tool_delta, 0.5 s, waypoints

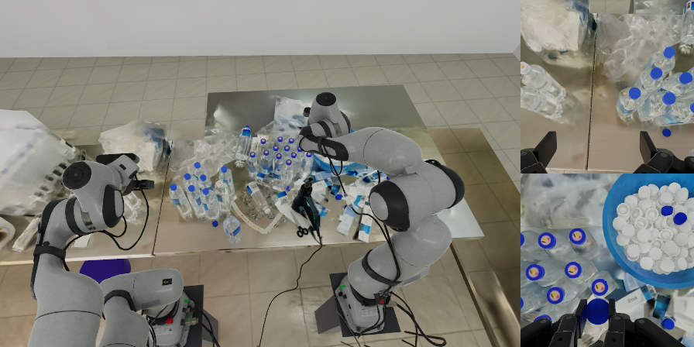R 230 966 813, 3 97 23, 99 0 -13, 27. L -456 842 515, -4 89 45, 100 0 7, 90. Camera 1236, -1 83 56, 100 1 0

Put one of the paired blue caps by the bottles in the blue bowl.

R615602634502497494473
